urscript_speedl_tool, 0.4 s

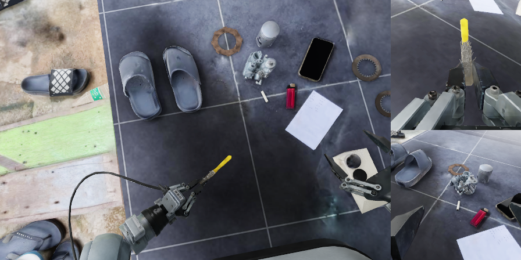R 317 470 36, -43 45 79, 83 -15 53, 94. L 21 629 -56, 73 44 52, 65 -24 -72, 10. Camera 714, -1 99 14, 100 1 0

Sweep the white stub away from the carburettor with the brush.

speedl(in_tool([0.050, -0.070, 0.037, 0.41, 0.58, -0.82]), a=5) # right
rq_move(69) # right
speedl(in_tool([0.137, 0.053, 0.001, -0.22, 0.19, -1.23]), a=5) # left
rq_move(255) # left
